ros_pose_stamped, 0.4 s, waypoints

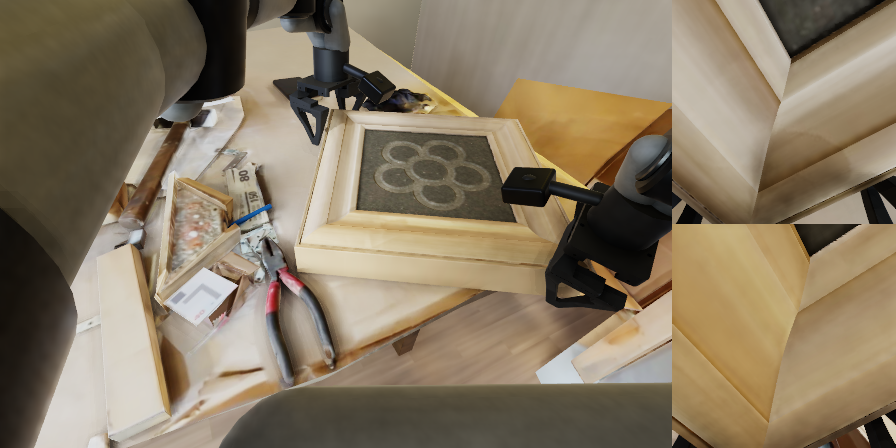R 294 -217 18, 13 -2 -99, 78 -62 11, 89. L 600 64 26, -12 0 -99, -78 61 10, 90. Base. Camera 65 60 341, 69 0 -72, -1 -100 0
right_pose: {position: {x: 0.2940, y: -0.2167, z: 0.0177}, orientation: {x: 0.898, y: 0.436, z: 0.052, w: 0.037}}
right_gripper: {position: 0.0889}
left_pose: {position: {x: 0.6004, y: 0.0643, z: 0.0257}, orientation: {x: 0.439, y: -0.897, z: -0.028, w: 0.053}}
left_gripper: {position: 0.0900}
base: {forward: 0.0000, left: 0.0000, turn_left: 0.000}

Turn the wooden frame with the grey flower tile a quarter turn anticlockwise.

right_pose: {position: {x: 0.2976, y: -0.2190, z: 0.0192}, orientation: {x: 0.890, y: 0.452, z: 0.050, w: 0.037}}
right_gripper: {position: 0.0895}
left_pose: {position: {x: 0.5946, y: 0.0676, z: 0.0258}, orientation: {x: 0.451, y: -0.891, z: -0.027, w: 0.055}}
left_gripper: {position: 0.0889}
base: {forward: 0.0002, left: 0.0001, turn_left: -0.002}
